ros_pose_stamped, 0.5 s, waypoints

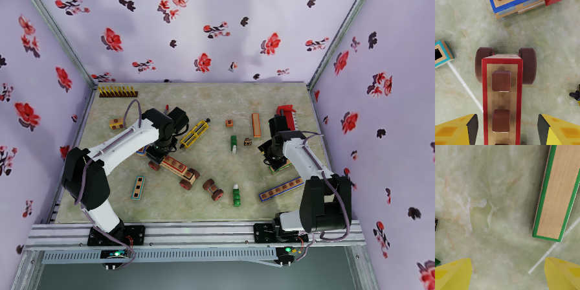R 278 -281 75, 22 1 -98, -82 -54 -19, 57. L 279 146 121, 12 23 -97, 85 -52 -2, 48. Camera -121 -44 912, 48 -3 -88, -2 -100 2
right_pose: {position: {x: 0.2785, y: -0.2805, z: 0.0746}, orientation: {x: -0.872, y: 0.478, z: -0.094, w: 0.056}}
right_gripper: {position: 0.0575}
left_pose: {position: {x: 0.2794, y: 0.1462, z: 0.1211}, orientation: {x: -0.866, y: -0.483, z: -0.107, w: 0.070}}
left_gripper: {position: 0.0478}

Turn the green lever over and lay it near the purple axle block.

right_pose: {position: {x: 0.2990, y: -0.3637, z: 0.0637}, orientation: {x: -0.819, y: 0.493, z: -0.266, w: -0.123}}
left_pose: {position: {x: 0.2764, y: 0.1452, z: 0.1202}, orientation: {x: -0.868, y: -0.480, z: -0.106, w: 0.071}}
left_gripper: {position: 0.0480}
